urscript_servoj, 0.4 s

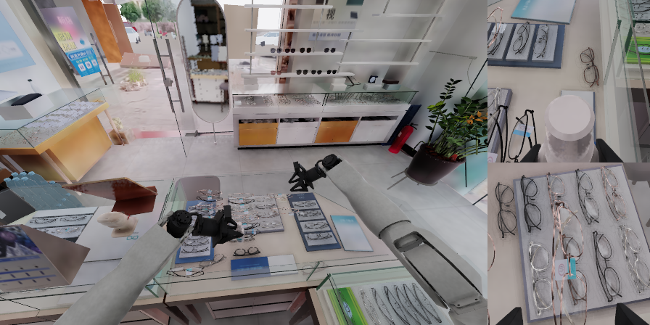R joints -44 -28 35 55 2 -7 78, 733 -183 87, 6 70 -71, 100 -8 1, 50. L joints 7 41 -25 -110 17 22 55, 472 72 131, 13 -87 -47, -99 -15 0, 29. Torso joints -170. Base. Camera 153 60 713, 77 -1 -64, 0 -100 1
servoj([-0.7670, -0.4892, 0.6095, 0.9608, 0.0346, -0.1135, 1.3625]) # right
rq_move(114) # right
servoj([0.1158, 0.7234, -0.4396, -1.9181, 0.2957, 0.3848, 0.9623]) # left
rq_move(173) # left
set_torso([-0.170])
set_base([0.000, 0.000, 0.0000])

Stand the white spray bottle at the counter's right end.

servoj([-0.7309, -0.5119, 0.5850, 1.0419, 0.0093, -0.1470, 1.3611]) # right
rq_move(98) # right
servoj([0.1381, 0.7150, -0.4589, -1.9116, 0.2915, 0.3948, 0.9634]) # left
rq_move(189) # left
set_base([0.000, 0.000, 0.0005])
